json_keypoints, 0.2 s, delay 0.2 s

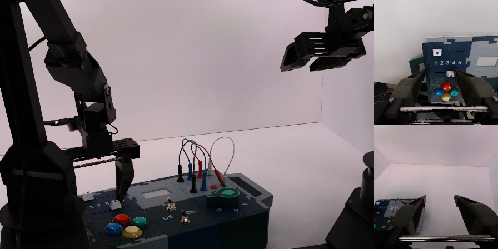R 242 -231 302, 78 25 -58, 23 -97 -11, 69. L 169 195 103, 1 -1 -100, 18 -98 1, 69. Camera -784 314 572, 91 -27 -33, -28 -96 0
{"right": {"points": [148.3, -260.6, 371.7, 231.6, -188.2, 307.0, 251.8, -274.2, 297.6]}, "left": {"points": [167.6, 196.5, 223.2, 177.1, 151.6, 103.8, 161.3, 239.0, 102.7]}}

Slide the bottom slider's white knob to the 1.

{"right": {"points": [148.3, -260.6, 371.6, 231.7, -188.2, 307.0, 251.8, -274.1, 297.7]}, "left": {"points": [158.2, 229.1, 219.5, 166.4, 185.9, 99.4, 149.1, 273.0, 99.7]}}
